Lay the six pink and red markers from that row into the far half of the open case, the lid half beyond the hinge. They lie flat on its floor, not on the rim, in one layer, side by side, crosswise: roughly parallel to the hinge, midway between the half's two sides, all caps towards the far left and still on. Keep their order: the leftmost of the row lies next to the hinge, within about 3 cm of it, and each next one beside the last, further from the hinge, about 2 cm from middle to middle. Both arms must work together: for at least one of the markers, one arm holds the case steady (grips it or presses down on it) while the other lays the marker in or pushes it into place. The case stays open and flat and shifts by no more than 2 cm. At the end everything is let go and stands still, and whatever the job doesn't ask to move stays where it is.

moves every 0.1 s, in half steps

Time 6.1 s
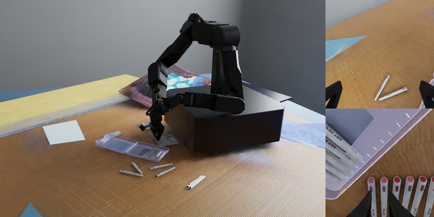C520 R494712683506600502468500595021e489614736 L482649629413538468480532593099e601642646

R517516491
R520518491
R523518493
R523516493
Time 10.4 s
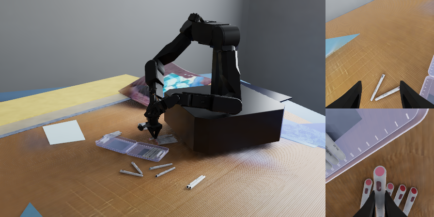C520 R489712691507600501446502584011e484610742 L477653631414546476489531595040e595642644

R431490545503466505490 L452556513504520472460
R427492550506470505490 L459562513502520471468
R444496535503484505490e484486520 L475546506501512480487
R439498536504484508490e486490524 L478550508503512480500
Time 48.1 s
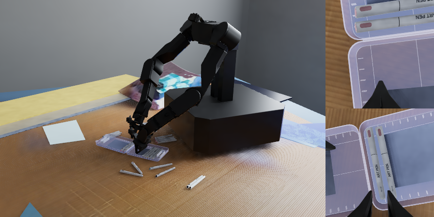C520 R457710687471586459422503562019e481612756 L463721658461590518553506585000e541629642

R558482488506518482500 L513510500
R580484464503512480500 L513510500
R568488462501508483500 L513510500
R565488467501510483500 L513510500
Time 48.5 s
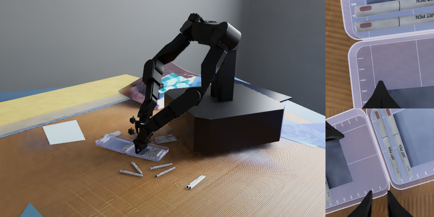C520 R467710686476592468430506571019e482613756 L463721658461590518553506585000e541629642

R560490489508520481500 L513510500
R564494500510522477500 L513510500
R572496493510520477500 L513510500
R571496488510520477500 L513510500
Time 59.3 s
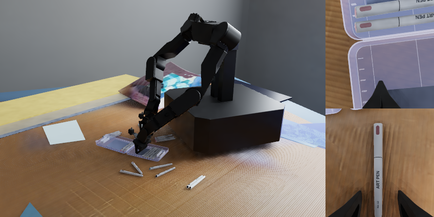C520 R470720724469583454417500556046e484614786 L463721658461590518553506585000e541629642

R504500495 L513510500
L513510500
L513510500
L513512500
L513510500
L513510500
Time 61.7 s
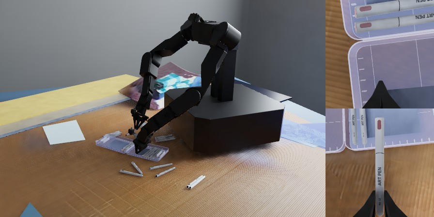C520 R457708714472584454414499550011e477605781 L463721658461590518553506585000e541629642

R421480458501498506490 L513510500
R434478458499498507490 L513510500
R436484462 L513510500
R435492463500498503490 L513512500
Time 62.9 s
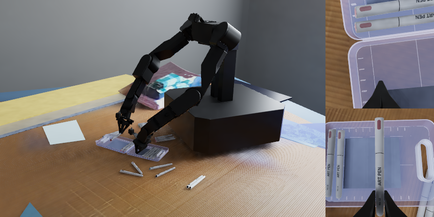C520 R436708697474584453410497544011e476605756 L463721658461590518553506585000e541629642

R509520502 L513510500
R497512498 L513510500
R488504496 L513510500
R487502497 L513512500
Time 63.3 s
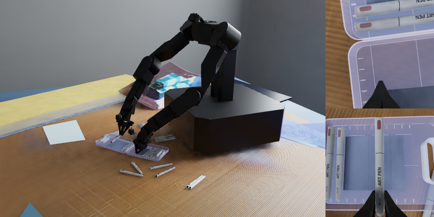C520 R436710696475585454410497544011e478607753 L463721658461590518553506585000e541629642

R497508498502500501490 L513510500
R501512498 L513510500
R505514497 L513510500
R507514498 L513510500
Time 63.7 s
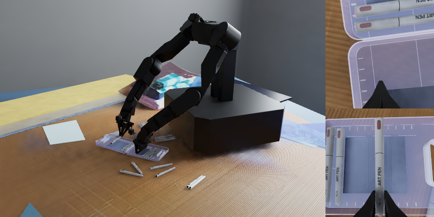C520 R437711695475585454410497543011e479608751 L463721658461590518553506585000e541629642

R504510501 L513510500
R503508502 L513510500
R502506501 L513510500
R502504501 L513510500
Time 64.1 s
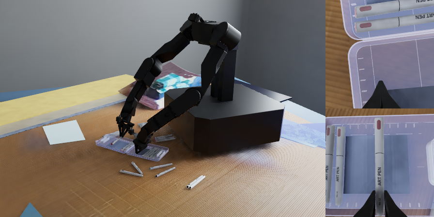C520 R437712695475585454410497544011e480608750 L463721658461590518553506585000e541629642

L513510500
L513510500
R502502501 L513510500
L513510500
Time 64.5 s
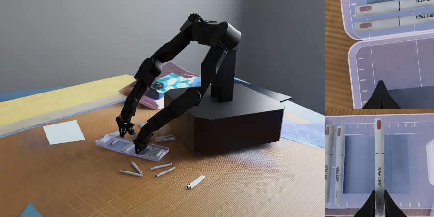C520 R437713695475585454410497543011e480609749 L463721658461590518553506585000e541629642

L513510500
L513510500
L513510500
L513510500
L513510500
L513510500
L513510500
R513506490500498500490 L513510500
R526512480 L513510500
R536518475499498502490 L513512500
R536518477 L513510500
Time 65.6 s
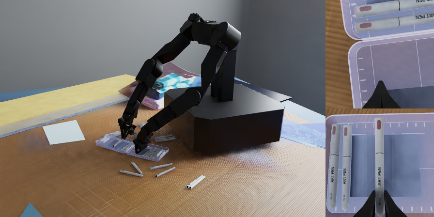C520 R441715692474585454410496544011e482610748 L463721658461590518553506585000e541629642

R527512486500498500490 L513510500
R521508486 L513512500
R521504483 L513510500
R525506481500496500490 L514510498
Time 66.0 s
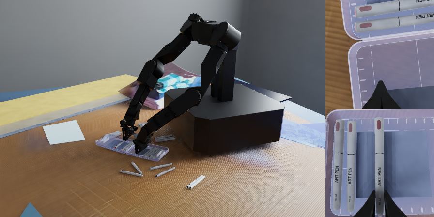C520 R443717691472585455411494544011e483612747 L463721658461590518553506585000e541629642

R526508483 L513510500
R522508485 L513510500
R519508489500498500490 L513510500
R511506493 L513510500
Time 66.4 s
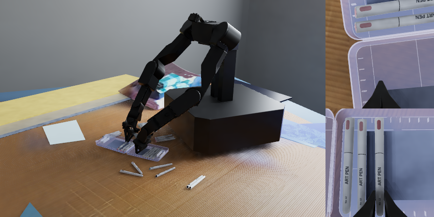C520 R446719689472585455410494544011e485613745 L463721658461590518553506585000e541629642

R510506497 L513510500
R505502497 L513510500
R504502498 L513510500
L513510500
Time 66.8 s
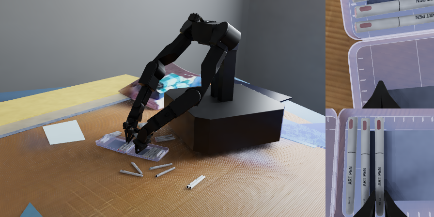C520 R447719689472585455410494543011e485613745 L463721658461590518553506585000e541629642

L513510500
L513510500
L513510500
L513510500
L513510500
L513510500
L513510500
L513510500
L513510500
L513510500
R500500500500500500514 L513510500
R500500500500500500508 L513510500
R500500500500500500506 L513510500
L513510500
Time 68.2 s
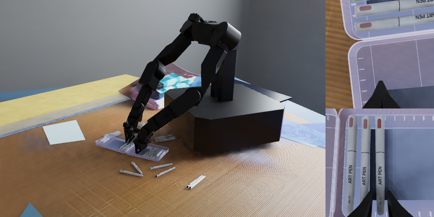C520 R447719689473585455410494543019e485614745 L463721658461590518553506585000e541629642

L513510500
L513510500
R493490489492500504500 L513510500
R488484480485502506500 L513510500
R487474472478502508500 L513510500
R483466464472500513500 L513510500
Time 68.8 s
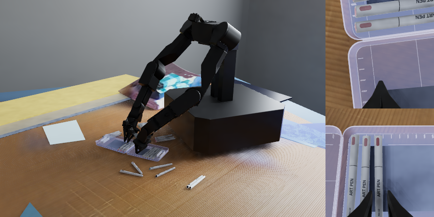C520 R445715684467576444410493544019e485613746 L463721658461590518553506585000e541629642

R471456485483500509500 L513510500
R460452509496504505500 L513510500
R481450508500510497500 L513510500
R503456505503516490500 L513510500
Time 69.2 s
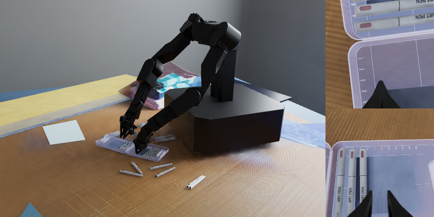C520 R439709687461576448414490549019e481610750 L463721658461590518553506585000e541629642

R551472490503516480500 L513510500
R571478485503518477500 L513510500
R578488488501516476500 L513510500
R581502501504516475500 L513510500
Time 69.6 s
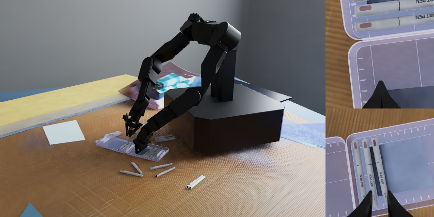C520 R450707687465584459421497561019e479609756 L463721658461590518553506585000e541629642

R567510512506514479500 L513510500
R569506509505516478500 L513510500
R564496510507524478500 L513510500
R570490489506520477500 L513510500
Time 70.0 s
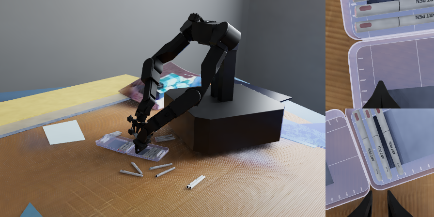C520 R461710692471592472431501572019e480611758 L463721658461590518553506585000e541629642

R579488471503516477500 L513510500
R563488469501510483500 L513510500
R569490471501512480500 L513510500
R567496492507522478500 L513510500
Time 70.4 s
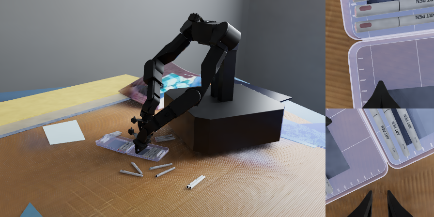C520 R472710691480596482441503581019e482613756 L463721658461590518553506585000e541629642

R570502502509524476500 L513510500
R574502497510522475500 L513510500
R568502498509522476500 L513510500
R557504499509524479500 L513510500
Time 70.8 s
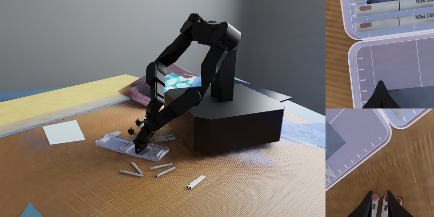C520 R484712695492600495457501590019e486617754 L463721658461590518553506585000e541629642

R538502500504516485500 L513510500
R526506503502510491500 L513510500
R516508515505512491500 L513510500
R518510516505512491500 L513510500
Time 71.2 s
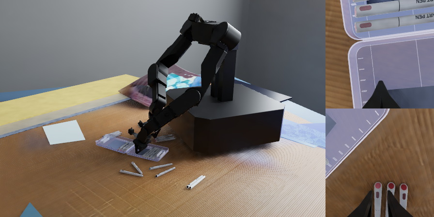C520 R489714697498600499464500593019e488619754 L463721658461590518553506585000e541629642

R515508507502508494500 L513510500
R515506497 L513510500
R515504491 L513510500
R514504488 L513510500
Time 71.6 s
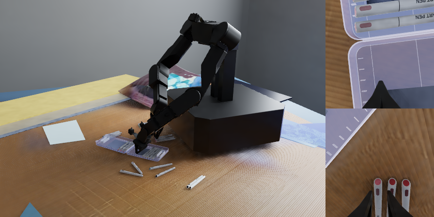C520 R492715697500600500466500594019e489621753 L463721658461590518553506585000e541629642

R512504489497502498500 L513510500
R509508495 L513510500
R508510503500500500500 L513510500
R508506503 L513510500
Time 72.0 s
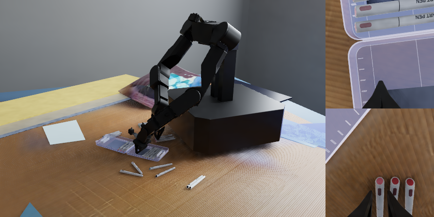C520 R494717697500600500466500594019e491622753 L463721658461590518553506585000e541629642

R504502498 L513510500
R502500497 L513510500
L513510500
L513510500
L513510500
L513510500
L513510500
L513510500
L513510500
L513510500
L513510500
L513510500
L513510500
R506502502 L513510500
R510506503 L513510500
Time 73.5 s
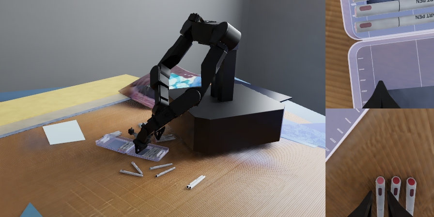C520 R494717697500600500466500594019e491622753 L463721658461590518553506585000e541629642

R516510505 L513510500
R519512508 L513510500
R519512508 L513510500
R518512506 L513510500
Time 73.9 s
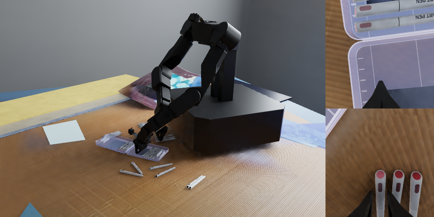C520 R498720699500600500466500594019e493624754 L463721658461590518553506585000e541629642

R512508502 L513510500
R506504499498502499500 L513510500
R504504501 L513510500
R505506507502500501500 L513512500
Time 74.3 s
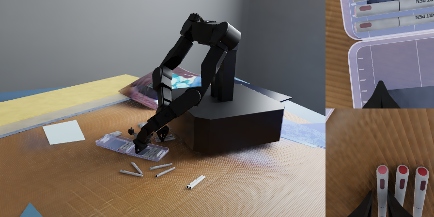C520 R501721699501600500466501594019e495625754 L463721658461590518553506585000e541629642

R504506508503500500481 L513510500
R499502504502500501481 L513510500
R496500502502500501489 L513510500
R497500500502500501490 L513510500
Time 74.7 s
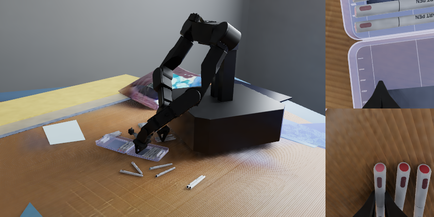C520 R501721699501600500466501594011e495625754 L463721658461590518553506585000e541629642

R494500501500500503490 L513510500
R473482486498498503490 L513510500
R450464476496498505490 L513510500
R427456493499500507490 L513510500
R421456516502500507490 L513510500
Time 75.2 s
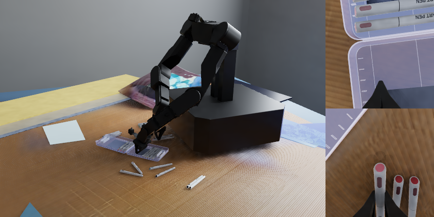C520 R494716697500600499466501594011e491622753 L463721658461590518553506585000e541629642

R454474522 L513510500
R456480529500484503490 L513510500
R453472521500468500490 L513510500
R425468524501464506490 L513512500
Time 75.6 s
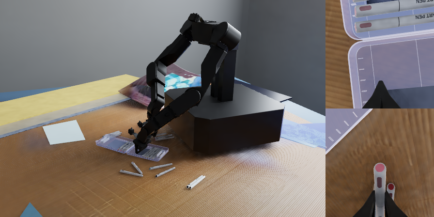C520 R486713701500600500453500588011e485616756 L463721658461590518553506585000e541629642

R411474532502468507490 L513510500
R444490532505482504490 L513510500
R443498536503480505490 L513510500
R433498533502468501490 L513510500
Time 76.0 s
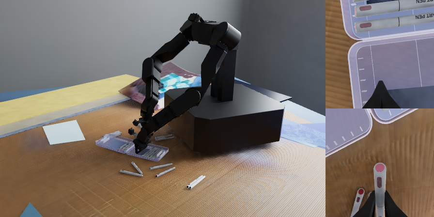C520 R478712704501600499435502576011e479609757 L463721658461590518553506585000e541629642

R409498548503468505490 L513510500
R395500552505470509490 L513510500
R421510532505476507490 L513510500
R438516507502478504490 L513510500
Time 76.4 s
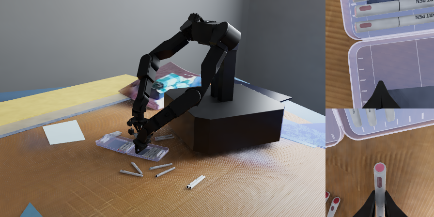C520 R464714710501600499419501559011e476605757 L463721658461590518553506585000e541629642

R467532507502488501490 L513510500
R490544513504500501490 L513510500
R504540521 L513510500
R505530519 L513510500
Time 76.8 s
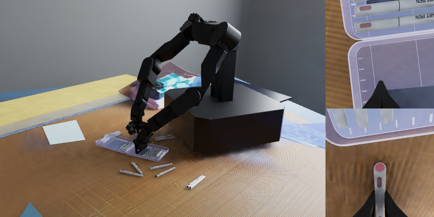C520 R463721711502600501417501556011e479608752 L463721658461590518553506585000e541629642

R493510505 L513510500
R488504498 L513510500
R491500498499500502520 L513510500
R494500501499500502520 L513510500
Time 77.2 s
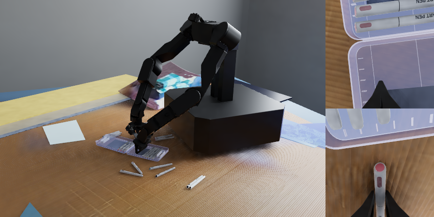C520 R462721711501600500417501556021e480609751 L463721658461590518553506585000e541629642

R498500503500500500515 L513510500
R498500503 L513510500
R496500505 L513510500
R498500503 L513510500
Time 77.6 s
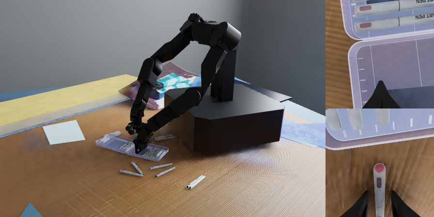C520 R462721711501600500417501556029e480609751 L463721658461590518553506585000e541629642

L513510500
R467478507500502503531 L513510500
R437454511499506504531 L513510500
R443456511493504509517 L513510500
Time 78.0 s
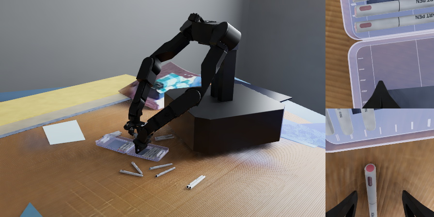C520 R456718712499600500418499557058e479607753 L463721658461590518553506585000e541629642

R465468515488504511500 L513510500
R530498524485500506500 L513510500
R568512523479496504500 L513510500
R574510533475496506500 L513510500
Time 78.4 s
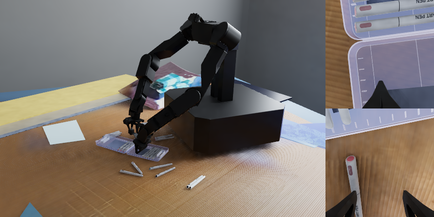C520 R456717718488599489419497559059e476605765 L463721658461590518553506585000e541629642

R558500536473496512500 L513510500
R546488532470498515500 L513510500
R542486528469500516500 L513510500
R547494527473498512500 L513510500
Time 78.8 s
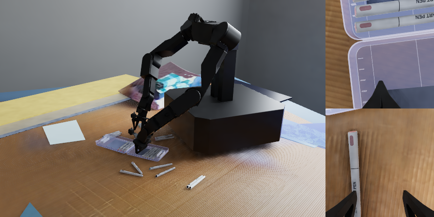C520 R462716726474592469419497559059e478608781 L463721658461590518553506585000e541629642

R543496526477498510500 L513510500
R535496505479498507500 L513510500
R532494482481496505500 L513510500
R525498466485496503500 L513510500
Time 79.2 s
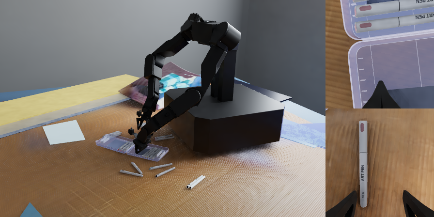C520 R467717728468585458418498558059e482610788 L463721658461590518553506585000e541629642

R522502466490498500500 L513510500
R511504470493498502500 L513510500
R505502471494498501500 L513510500
R495504483496500502500 L513510500
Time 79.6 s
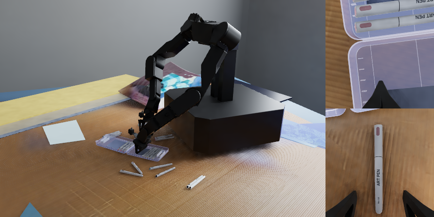C520 R470718724469583454417500556059e483612786 L463721658461590518553506585000e541629642

R488506493 L513510500
R497510498499502502487 L513510500
R504510498500500500487 L513510500
R510508497501498498494 L513510500
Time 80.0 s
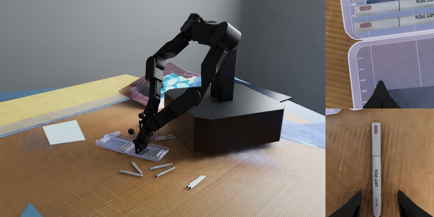C520 R470720724468583454417500557045e483614785 L463721658461590518553506585000e541629642

R502504497 L513510500
R501500496 L513510500
R499500494 L513510500
R502500494 L513510500
R501500496 L513510500
R502500494 L513510500
R501500496 L513510500
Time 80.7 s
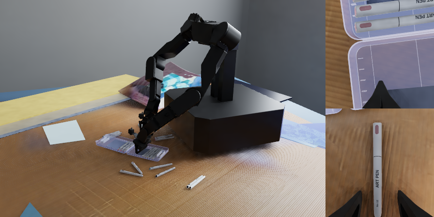C520 R470720724469583454417500556045e484614785 L463721658461590518553506585000e541629642

L513510500
L513510500
L513510500
L513510500
L513510500
L513510500
R503504505502500497484 L513510500
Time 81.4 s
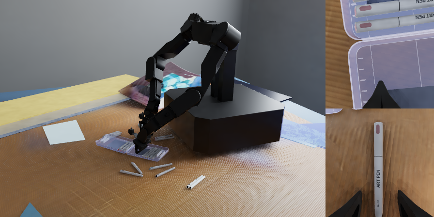C520 R470720724469583454417500556042e484614785 L463721658461590518553506585000e541629642

R508508512507502495484 L513510500
R505506509504502498463 L513510500
R503502502500500500471 L513510500
R503500500501500498486 L513510500
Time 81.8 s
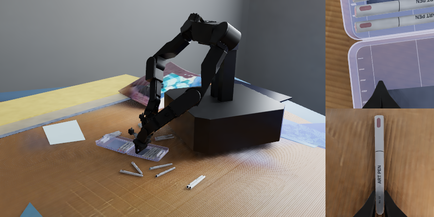C520 R471721725470585456417500556011e484614785 L463721658461590518553506585000e541629642

R502500501501500498490 L513510500
R500500500500500500490 L513510500
R500500500500500500490 L513510500
R483476509500502503490 L513510500
R464452520501502506490 L513510500
